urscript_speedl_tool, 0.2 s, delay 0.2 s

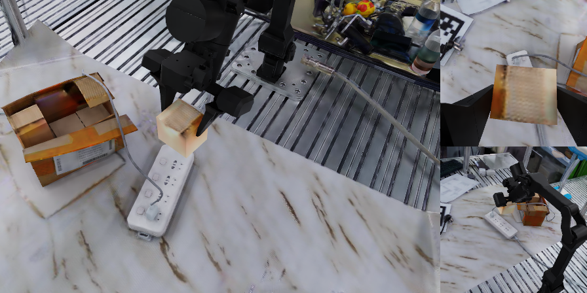R -20 466 400, -27 88 -40, -83 0 56, 64. Camera 690, 7 80 60, 100 -9 0

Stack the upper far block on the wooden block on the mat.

speedl(in_tool([-0.088, -0.145, 0.111, 0.11, 0.03, -0.22]), a=5)
rq_move(114)
